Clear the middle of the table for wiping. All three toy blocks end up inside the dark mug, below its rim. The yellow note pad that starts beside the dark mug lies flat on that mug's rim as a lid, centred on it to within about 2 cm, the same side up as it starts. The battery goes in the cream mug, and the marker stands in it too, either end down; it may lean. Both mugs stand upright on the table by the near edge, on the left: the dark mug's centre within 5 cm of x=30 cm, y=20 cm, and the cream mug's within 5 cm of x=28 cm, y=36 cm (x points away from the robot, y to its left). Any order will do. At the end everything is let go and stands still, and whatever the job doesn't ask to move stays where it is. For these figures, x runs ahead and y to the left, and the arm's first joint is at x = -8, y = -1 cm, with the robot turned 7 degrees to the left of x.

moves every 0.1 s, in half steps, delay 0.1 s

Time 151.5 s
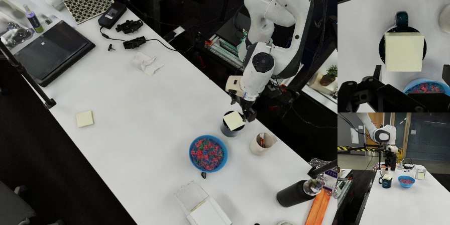C563 R574753379500600500544500410088e608620470

R497498503
R497498503
R499498502
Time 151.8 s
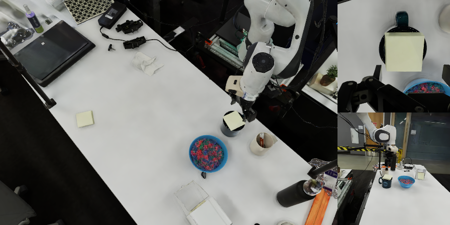C563 R574753379500600500544500410088e608620470

done
